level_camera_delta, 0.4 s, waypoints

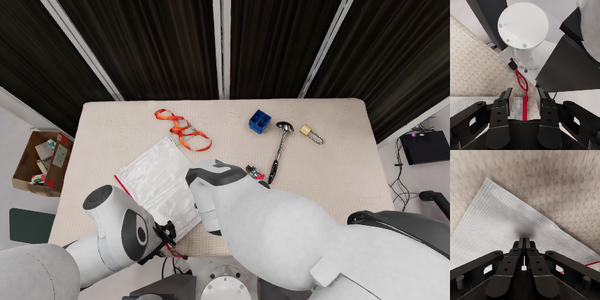R -93 838 151, -57 82 8, -13 0 -99, 1. L -188 815 12, 27 91 -30, -74 0 -67, 32. Camera 867, 0 92 39, 100 1 0

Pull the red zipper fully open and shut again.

R502517500500500498499 L499504498500500500501
